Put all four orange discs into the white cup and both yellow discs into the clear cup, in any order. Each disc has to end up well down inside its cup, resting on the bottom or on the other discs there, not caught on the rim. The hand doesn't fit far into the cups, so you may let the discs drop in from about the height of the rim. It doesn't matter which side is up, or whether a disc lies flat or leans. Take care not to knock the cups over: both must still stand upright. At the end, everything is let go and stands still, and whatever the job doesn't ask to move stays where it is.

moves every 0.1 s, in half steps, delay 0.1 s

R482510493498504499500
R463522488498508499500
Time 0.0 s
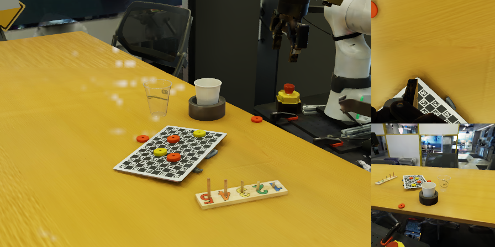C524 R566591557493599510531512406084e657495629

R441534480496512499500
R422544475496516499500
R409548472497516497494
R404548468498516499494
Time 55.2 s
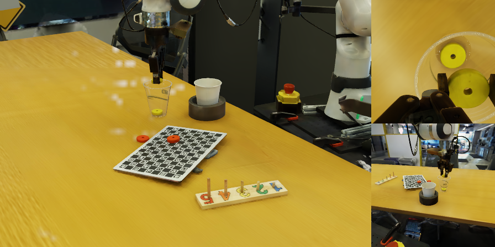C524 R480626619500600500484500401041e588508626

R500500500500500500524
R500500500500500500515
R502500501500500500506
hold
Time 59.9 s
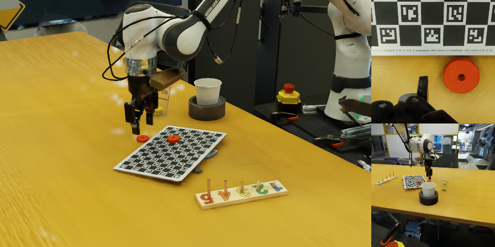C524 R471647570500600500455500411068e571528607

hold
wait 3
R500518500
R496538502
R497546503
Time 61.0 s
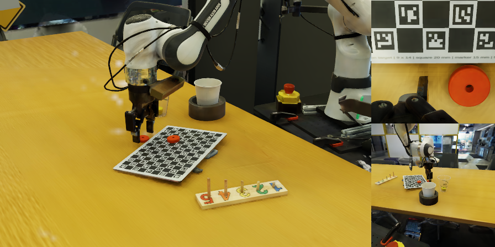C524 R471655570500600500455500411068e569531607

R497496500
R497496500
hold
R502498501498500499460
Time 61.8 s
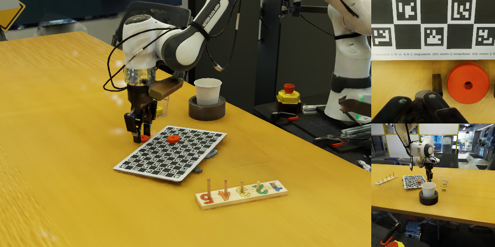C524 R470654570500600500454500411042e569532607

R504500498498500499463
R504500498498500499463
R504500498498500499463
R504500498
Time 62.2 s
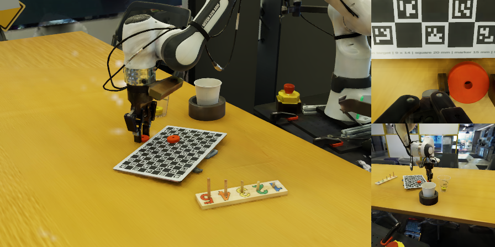C524 R470654571500600500454500411037e569532607

R504500498
R504500498
R504500498
R504478498
R504456498
R514424511
R525394523
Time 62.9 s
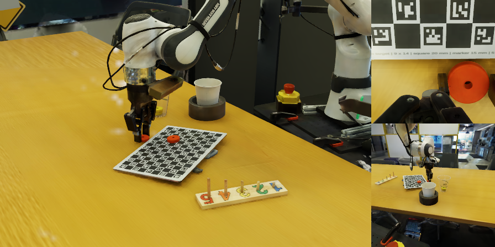C524 R470653570500600500454500411037e570531607

R541390539
R559396551
R576414559
R583428563
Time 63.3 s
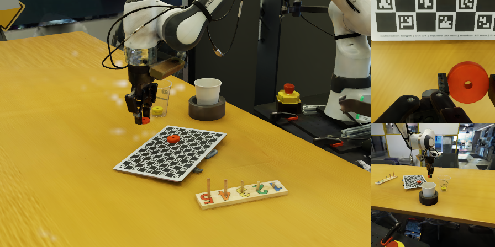C524 R471640575499600500454500411037e575523610

R589438565
R591444566
R591448566
R588450566
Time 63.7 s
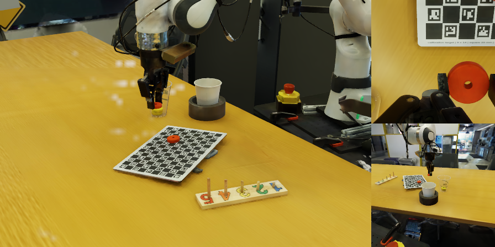C524 R481632584501600501455501411037e583513614

R586452568
R585456567
R585458570
R585462570
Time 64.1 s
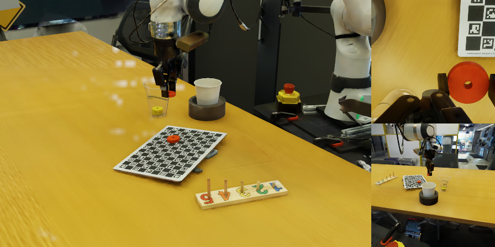C524 R491627593502600501455502411037e592506618

R584464571
R583468573
R583470573
R583474573
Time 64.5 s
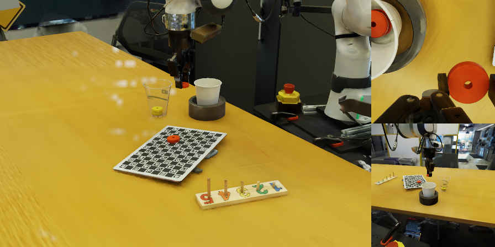C524 R501624604503600501455502411037e602500622

R581480571498502506490
R576484565498502506490
R560488549498502506490
R552494540498502506490
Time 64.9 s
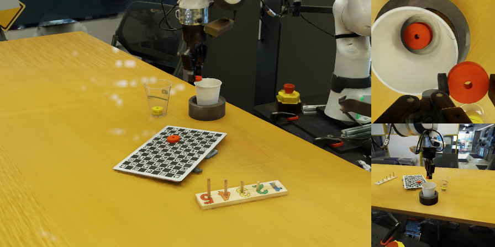C524 R511622614503600501455502411037e611496624

R543498533498500506490
R537500530498500506490
R531500528498502506490
R524498525498502506490
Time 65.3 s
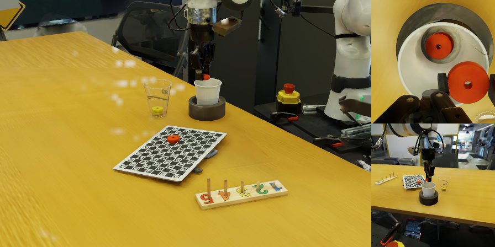C524 R517623618503600501455503411037e616495625

R519500518498502506490
R514502514498502506490
R513506513498502506490
R511508512498500506490
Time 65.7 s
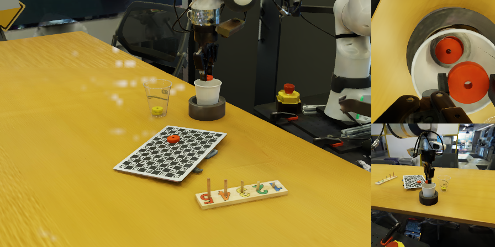C524 R519624621503600501455502411037e617494625

R510508513498500506490
R507504511498502506490
R504498508498502506490
R502496507498502506490
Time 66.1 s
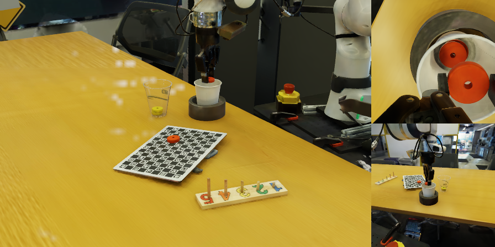C524 R520626621503600501455502411037e617494626

R501494506498502506490
R501494506498502506490
R501494506
R503494505
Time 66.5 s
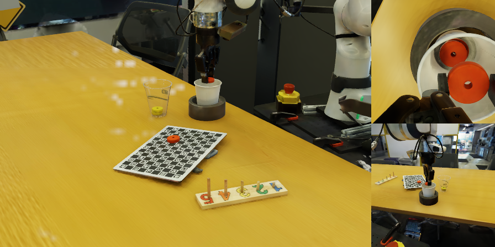C524 R520626622502600501455502411037e617494626

R504492501
R504494498
R501496496
R499498494
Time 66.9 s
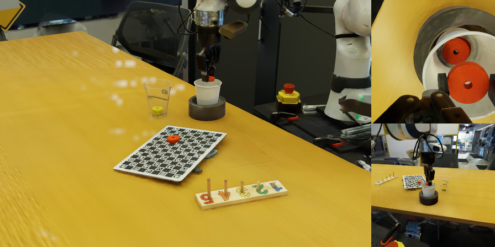C524 R520626623500600500454500411037e619494626

R499502494
R498502496
hold
hold
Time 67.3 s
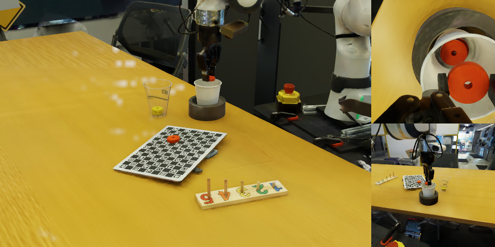C524 R521625622500600500454500411037e620494626

hold
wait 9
R497502500498500499531
R497502500498500499531
R497502500500500500531
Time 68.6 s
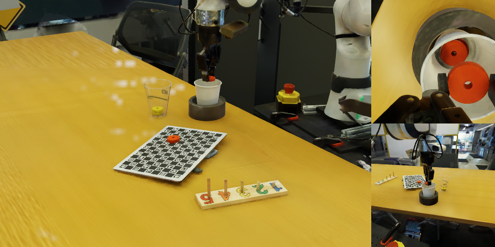C524 R521625622500600500454500411040e620494626

R497500500500498500524
R499500502500498500515
R499500502500498500506
hold
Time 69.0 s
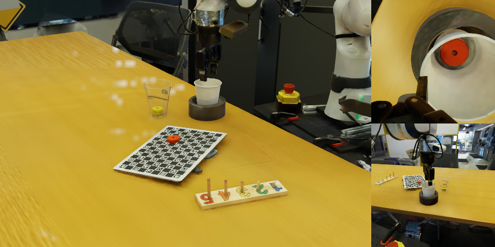C524 R520626622500600500454500411068e619494626

hold
hold
hold
hold
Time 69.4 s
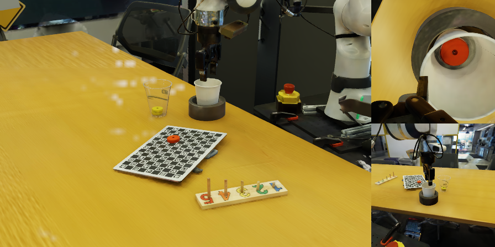C524 R520626622500600500455500411068e619494626

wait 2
R493490484
R485482467
R476480444
R471482425
R467488414
R465496410501506496500
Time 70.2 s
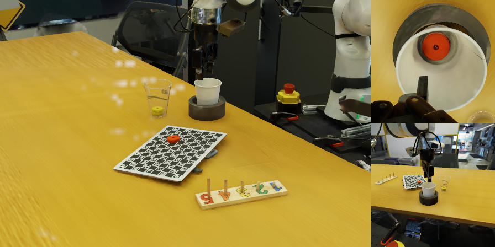C524 R516623616498600499457499410068e618494625

R464502411501506496500
R463506413501506496500
R463510416501506496500
R463512416501506496500
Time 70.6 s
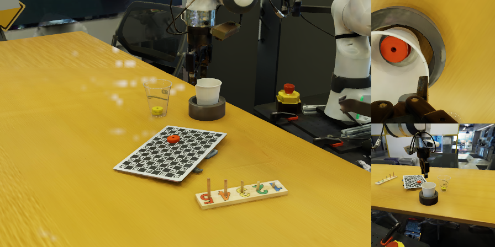C524 R511622602498600499456498410068e613496622

R462514417503504497500
R462516417503504497500
R462518417504504495500
R462520420505504497500
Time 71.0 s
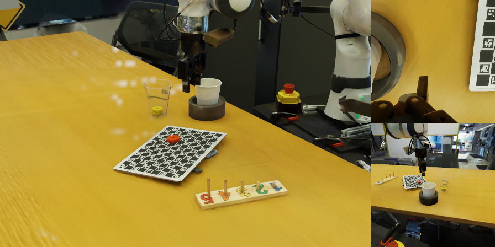C524 R506624590499600498456498410068e606499619

R461524422505504497500
R458528425507504498500
R459534427507504498500
R459538430506504499500
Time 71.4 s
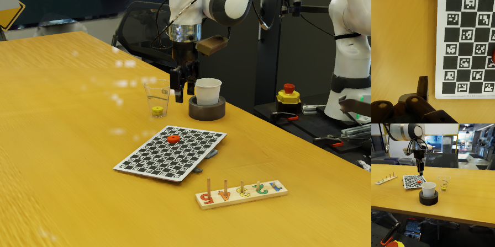C524 R501628577500600497456498410068e598503615

R462544436506504499500
R466546444506504499500
R471538456506504499500
R475536467504502501500
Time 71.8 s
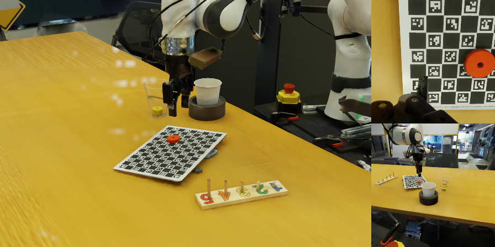C524 R497634568501600498456498410068e590508611

R478532477506502502500
R481528482506502502500
R484524485505504504500
R486520486505504504500
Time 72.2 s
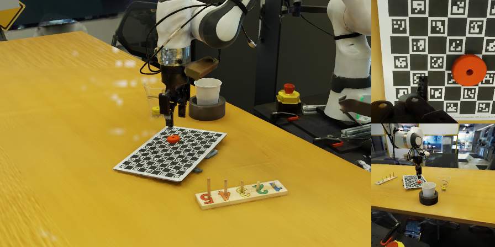C524 R495640564502600498456499410068e586512609

R488516490505504504500
R489514494505502504500
R488514496503502505500
R490516497503502505500
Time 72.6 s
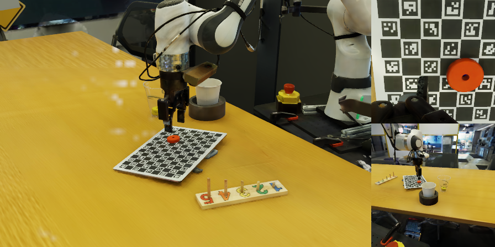C524 R494643563502600499456500410068e584514608

R491512498503504505500
R493506499505504504500
R493500499505502504500
R493496499
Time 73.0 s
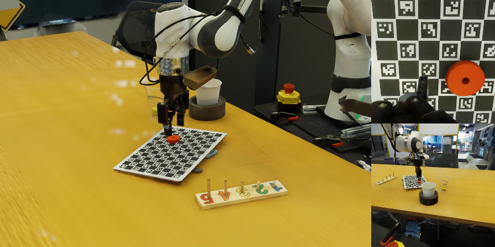C524 R494645563502600498455499411068e583515607

R493494499
R493494499
R497496497
hold
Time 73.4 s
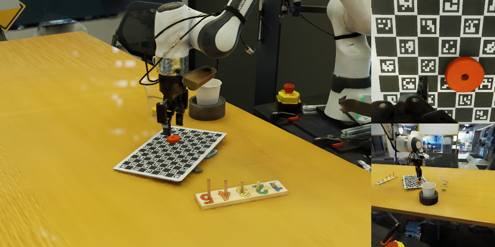C524 R493645563501600500455500411068e583515607

hold
hold
hold
hold
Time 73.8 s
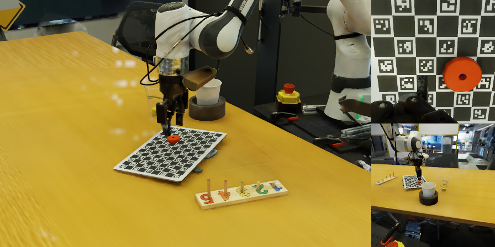C524 R493645562500600500455501411068e583515607

hold
R500514503
R502530504
R502538504
R500542503
R500532503
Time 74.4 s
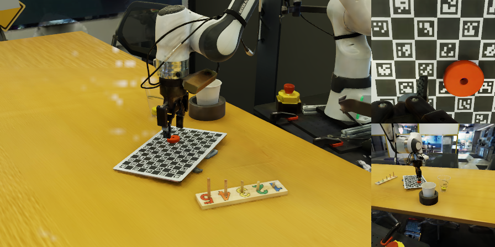C524 R493648562501600500455501411068e582516607

R499518504
R498506506
R496500505
R496498505
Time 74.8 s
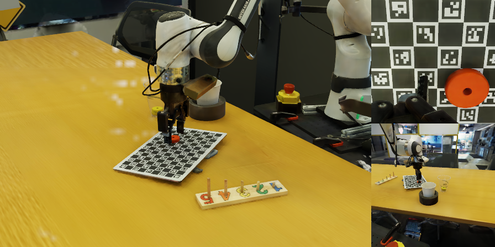C524 R494651562501600500455501411068e580518606

R496498505
R498498506500502500460
R498498506500502500460
R499498504500500500460
R500498503500500500460
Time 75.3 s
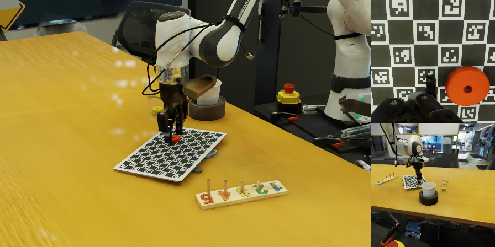C524 R493651563501600500454500411051e580518606

R500500500500500500460
R500500500500500500463
R502500501500500500463
R503500500500500500463
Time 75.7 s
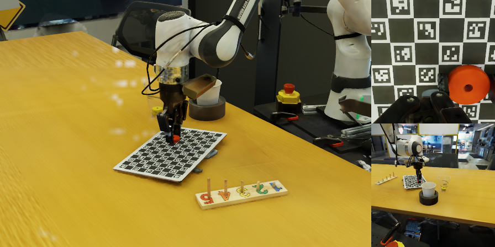C524 R493651563501600500454500411037e580518606

R501500498
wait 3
R501478498
R503454500
R509428515
R518406528
R532404549
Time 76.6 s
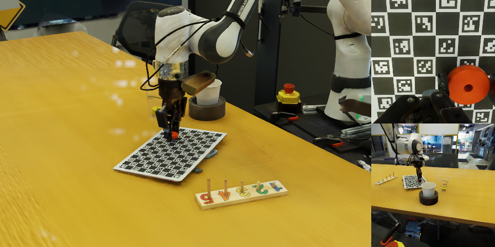C524 R492647563499600500454500411037e582516607

R546410566
R556426580
R564438586497498495490
R567448586497498495490
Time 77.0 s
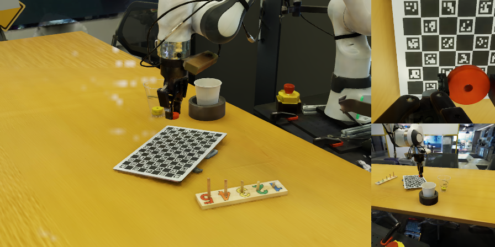C524 R493634571498600501454500411037e589509611

R568452587497498495490
R570454585497498495490
R568456584497498495490
R568460584497498495490
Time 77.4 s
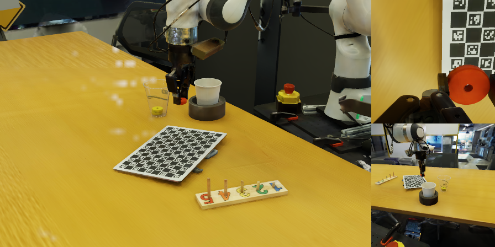C524 R499628583498600502453501412037e597503616

R568462584497498495490
R568466584495498496490
R568468584495496496490
R568472584495496496490
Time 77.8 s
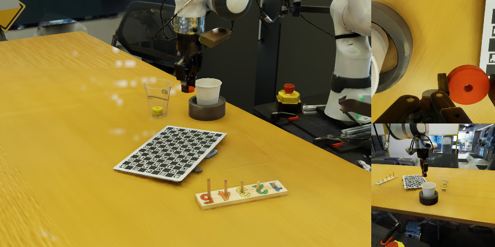C524 R505624596499600502453501412037e606498620

R568476584495498496490
R567482583
R562488576
R553490556494498498490
